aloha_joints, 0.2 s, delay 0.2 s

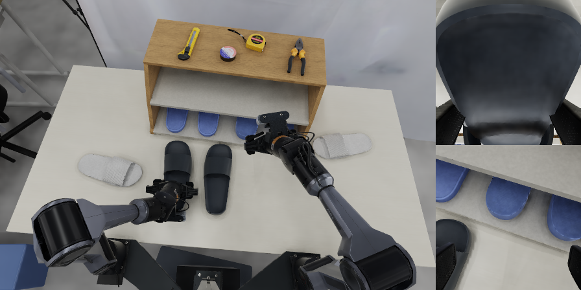R joints 18 88 -62 -9 36 16, 359 -140 192, 56 15 -82, 25 -97 -1, 99. L joints -56 94 -28 68 27 64, 234 136 31, 52 1 -85, -3 100 -1, 76. Camera 2 -4 893, 42 1 -91, 8 -100 3
[-0.975, 1.636, -0.496, 1.185, 0.465, 1.115, 0.77, 0.306, 1.528, -1.082, -0.150, 0.627, 0.281, 0.99]

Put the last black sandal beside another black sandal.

[-0.974, 1.656, -0.484, 1.199, 0.443, 1.104, 1.00, 0.306, 1.528, -1.082, -0.150, 0.627, 0.281, 1.00]
